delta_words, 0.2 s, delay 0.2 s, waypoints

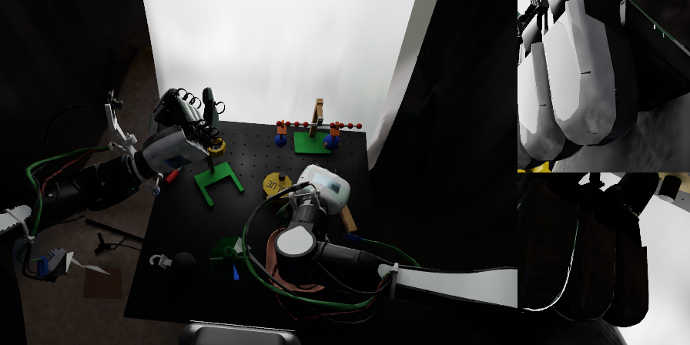R 82 661 309, -51 74 44, -64 2 -77, 44, tips 38 107 71, 39 38 77, 24 75 5, 40 72 -8, 55 71 -20. L -115 470 433, 24 13 96, 93 -30 -20, 49, tips 17 -109 82, 17 -35 85, 14 -73 18, 31 -74 7, 48 -74 -3. Camera 740, 1 86 51, 100 -1 0

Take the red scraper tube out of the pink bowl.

R right 30 down 10 near 55 tipnear 4 ccw 10 tipright 5 open 23t499506500i500494501 L right 1 down 1 tipaway 0 open 5t500501500i500499500
